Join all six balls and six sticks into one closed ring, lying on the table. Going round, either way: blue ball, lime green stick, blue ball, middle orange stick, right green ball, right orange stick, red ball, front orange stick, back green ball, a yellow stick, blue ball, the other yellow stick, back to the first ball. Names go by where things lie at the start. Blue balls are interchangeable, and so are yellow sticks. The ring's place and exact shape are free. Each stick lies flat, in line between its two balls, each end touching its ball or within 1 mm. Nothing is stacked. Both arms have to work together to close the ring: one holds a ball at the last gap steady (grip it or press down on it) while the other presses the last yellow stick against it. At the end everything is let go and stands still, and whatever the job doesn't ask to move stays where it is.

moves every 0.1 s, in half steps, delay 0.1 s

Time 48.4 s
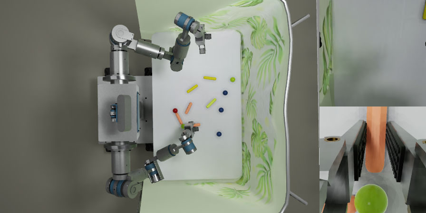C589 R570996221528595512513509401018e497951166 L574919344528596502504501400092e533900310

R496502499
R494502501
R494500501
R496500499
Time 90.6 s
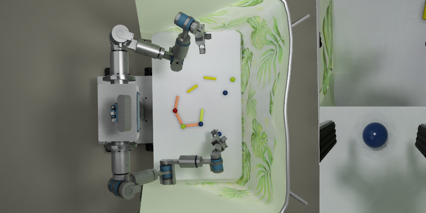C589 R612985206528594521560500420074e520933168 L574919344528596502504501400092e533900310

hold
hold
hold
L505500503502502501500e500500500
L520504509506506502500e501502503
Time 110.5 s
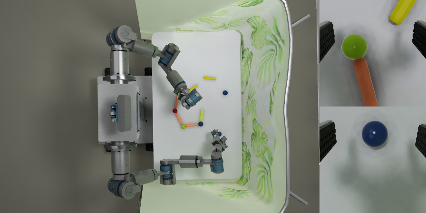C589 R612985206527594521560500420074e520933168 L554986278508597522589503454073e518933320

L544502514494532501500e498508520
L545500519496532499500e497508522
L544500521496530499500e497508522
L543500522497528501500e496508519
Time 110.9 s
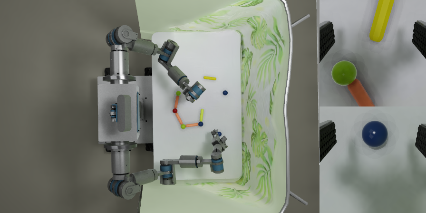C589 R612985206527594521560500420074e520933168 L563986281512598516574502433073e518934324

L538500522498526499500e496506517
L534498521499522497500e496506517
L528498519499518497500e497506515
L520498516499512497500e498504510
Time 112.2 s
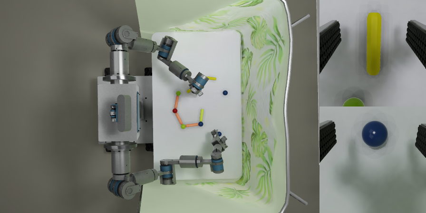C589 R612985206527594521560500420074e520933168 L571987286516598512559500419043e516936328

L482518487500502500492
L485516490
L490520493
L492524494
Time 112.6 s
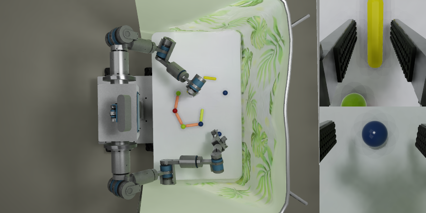C589 R612985206527594521560500420074e520933168 L568990284516598512558500418033e513939327

L492528494
L495518497
L498516499
L500520500
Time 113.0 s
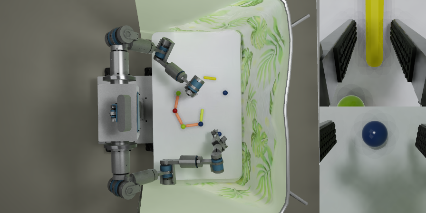C589 R612985206527594521560500420074e520933168 L567994283517598512558500418033e511940327

L500518500
L500512500
L500506500500500500477
L500502500500500500477
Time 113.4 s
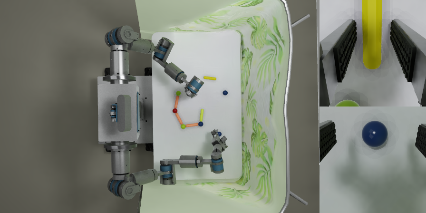C589 R612985206527594521560500420074e520933168 L567997282517598511557500418026e510941327

L500500500500500500485
L500500500500500500494
L500500500500500500494
L500500500500500500494
L500478500
L500456500
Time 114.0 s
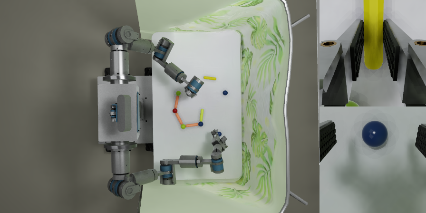C589 R612985206527594521560500420074e520933168 L567996283516598512558500418018e511940327

L503444499
L500438500
L500462500
L501490498
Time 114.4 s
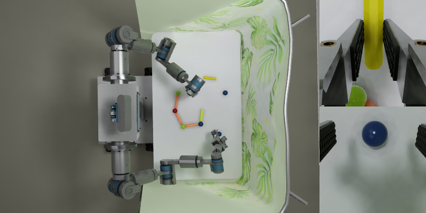C589 R612985206527594521560500420074e520933168 L567985283517598512558500419018e514938326

hold
hold
L497500498500506500490e496504502
L489502492500520500490e489510502
L480502486500536500504e479518505
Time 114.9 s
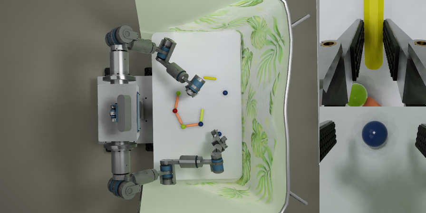C589 R612985206527594521560500420074e520933168 L566985282517598511552500414018e513938326

L474502482500546500500e474522506
L471502482499546497500e471524507
L473502486499540497500e474520506
L481502492500524500500e483512503
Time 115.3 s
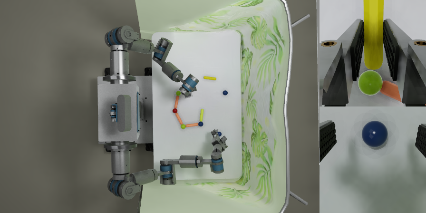C589 R612985206527594521560500420074e520933168 L560986279521598504520500402018e509942327

L493500495500508500500e496504499
hold
hold
hold
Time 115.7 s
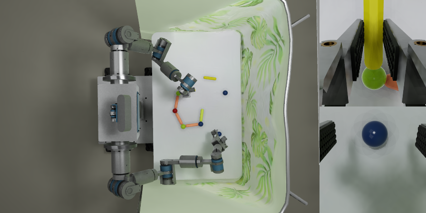C589 R612985206527594521560500420074e520933168 L560986278521598504517500402018e507943327

hold
L500512500
L503520499
L503522499500500500490
L503520502500500500504
L502518501
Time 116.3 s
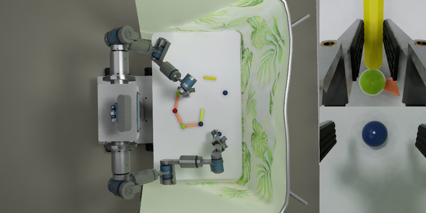C589 R612985206527594521560500420074e520933168 L560989278521598503517499401018e506944328

L502516501
L503514499500500500490
L503514499
L500512500500500500504
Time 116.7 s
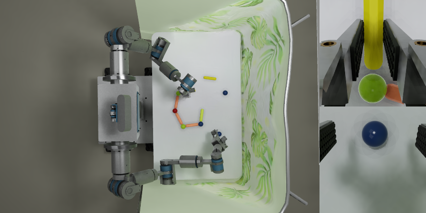C589 R612985206527594521560500420074e520933168 L561993278521598503517499401018e505945329

L500508500
L500508500500500500490
L500508500
L500508500500500500504
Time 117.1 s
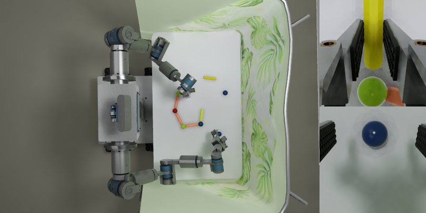C589 R612985206527594521560500420074e520933168 L561994278521598503517499401018e504946329

L500508500
L500508500500500500490
L500506500
L500504500500500500504
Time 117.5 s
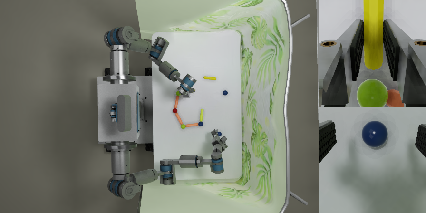C589 R612985206527594521560500420074e520933168 L561996278521598503517499401018e504946330

L500506500
L497504501500500500490
L496502499
L496500499500500500504
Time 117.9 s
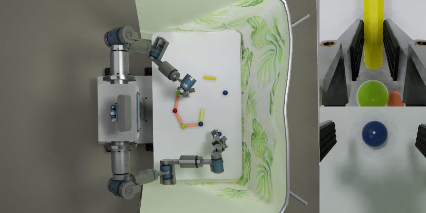C589 R612985206527594521560500420074e520933168 L561997278521598503517499401018e503946330

L496500499
L496500499500500500490
L496502499
L496502499500500500504
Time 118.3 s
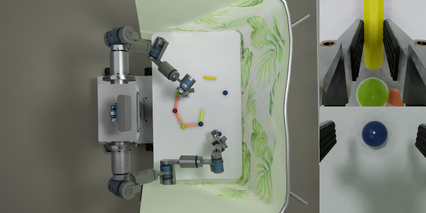C589 R612985206527594521560500420074e520933168 L560997277521598503517499401018e503947330

L496500499
L496500499500500500490
hold
L500500500500500500504
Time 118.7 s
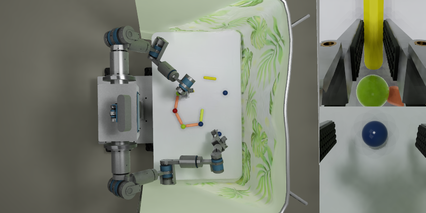C589 R612985206527594521560500420074e520933168 L559997277521598503517499401018e502947330

hold
L500500500500500500490
L498500499
L497500501500500500504
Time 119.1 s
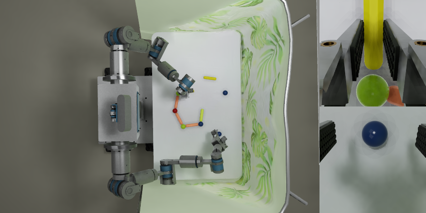C589 R612985206527594521560500420074e520933168 L559997277521598503517499401018e502947330

L497500501
L494500501500500500490
L494500501
L497500501500500500504
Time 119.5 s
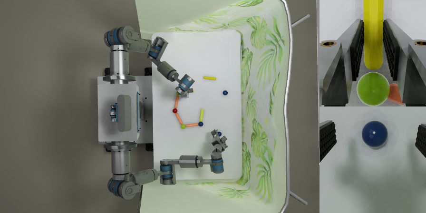C589 R612985206527594521560500420074e520933168 L558997277522598503517499401018e502947330

hold
L500500500500500500490
hold
L500500500500500500504
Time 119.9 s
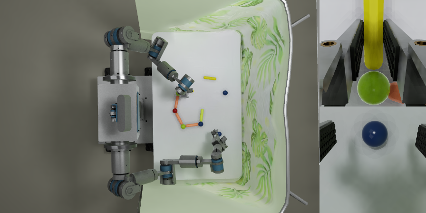C589 R612985206527594521560500420074e520933168 L558997277522598503517499401018e502947330

L498500499
L496500499500500500490
hold
L500500500500500500504
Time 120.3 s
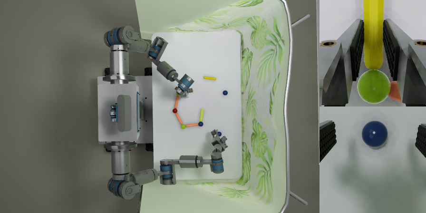C589 R612985206527594521560500420074e520933168 L558997277522598503517499401018e502947330

hold
L500500500500500500490
L500500500500500500518
L500500500500500500519
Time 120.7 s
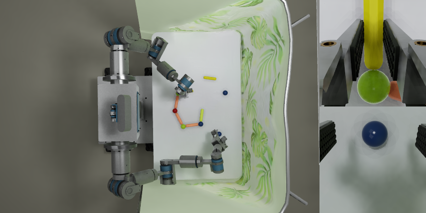C589 R612985206527594521560500420074e520933168 L558997277521598503517499401020e501947330

L500500500500500500515
hold
hold
hold
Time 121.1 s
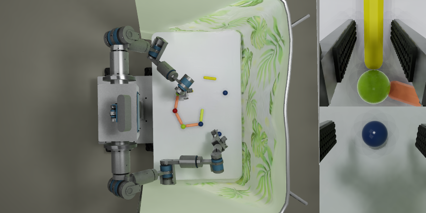C589 R612985206527594521560500420074e520933168 L558997277522598503517499401034e502947330

hold
L500478500
L500456500
L500444500500500500540
L501440498500500500540
L501464498500500500529
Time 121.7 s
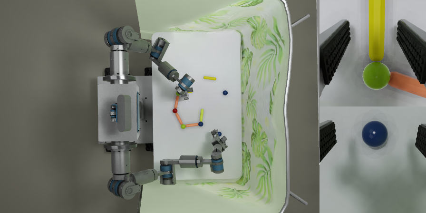C589 R612985206527594521560500420074e520933168 L557987278521598504517500401065e505945328

L501488498500500500510
hold
hold
hold
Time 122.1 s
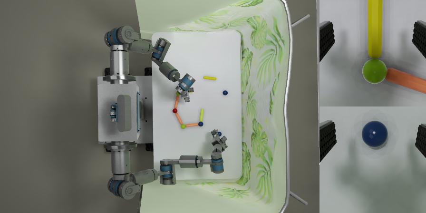C589 R612985206527594521560500420074e520933168 L558985278521598503517500401073e508943327

L514502497501502498500e504496501
L551506489499506494500e518488503
L599506481498510489500e533476506
L639506479501510484500e545466505
L664504485501512481500e554456503
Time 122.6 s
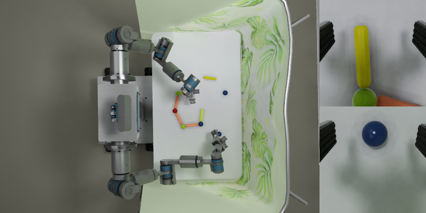C589 R612985206527594521560500420074e520933168 L576987275528596502511499401073e513939328

L673498493500512478500e551452507
L669490505502508477500e550452505
L653486514502508480500e544454504
L622484517503506482500e535462502
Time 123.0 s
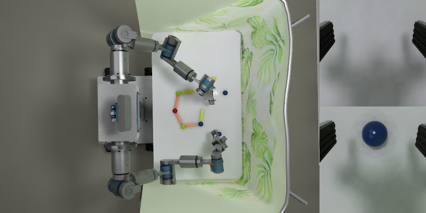C589 R612985206527594521560500420074e520933168 L607986274541591500504498400073e522931328

L574488513502502490500e520474502
L528494505e510488500
L506498502
hold
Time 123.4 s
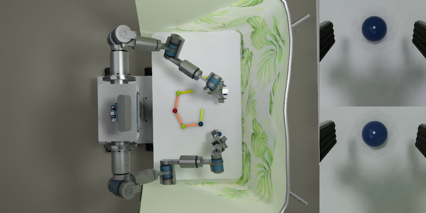C589 R612985206527594521560500420074e520933168 L620985277546589501502500400074e526926329

hold
hold
L506510499500500500475
L514518497500500500475
L517522497500500500483
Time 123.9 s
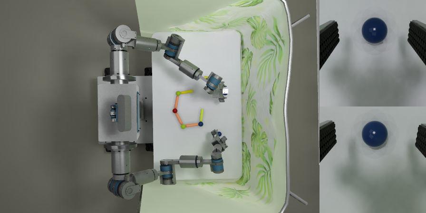C589 R612985206527594521560500420074e520933168 L621986277546589501502500400049e526926329

L515518496
L509522497
L506524499
L503528499
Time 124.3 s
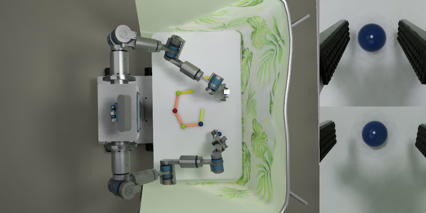C589 R612985206527594521560500420074e520933168 L624990276547588501502500400047e526926327

L501518498
L500516500e504498508
L500520500e503498509
L500516500
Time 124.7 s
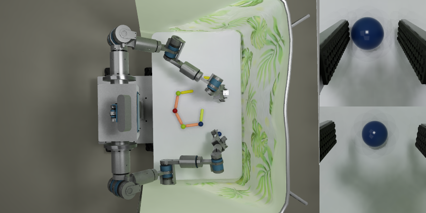C589 R612985206527594521560500420074e520933168 L624995275547588500501500400047e526926327

L500512500
L500506500500500500477
L500502500500500500477
L500500500500500500485
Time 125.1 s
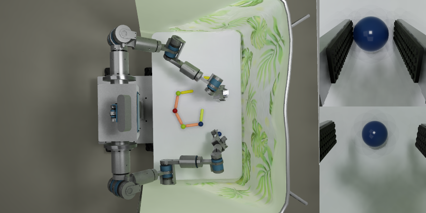C589 R612985206527594521560500420074e520933168 L624996275547588501501500400033e526926328

L500500500500500500492
L500500500500500500492
L500500500500500500492
L500478500
L500456500
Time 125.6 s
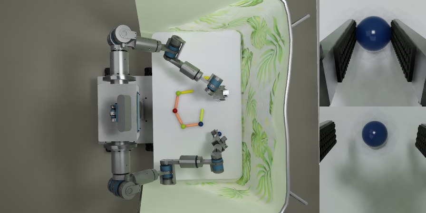C589 R612985206527594521560500420074e520933168 L623996275546589501501500400033e526926328

L501444498
L500440500
L502462501
L502488501
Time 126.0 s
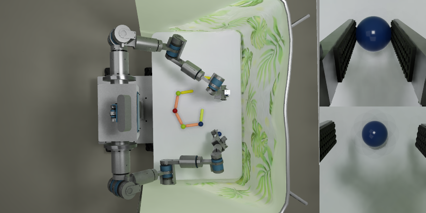C589 R612985206527594521560500420074e520933168 L624984275547588500501500400033e528923328

hold
hold
L492502497e496504499
L470508494e487518498
L441514491503500502490e474534499
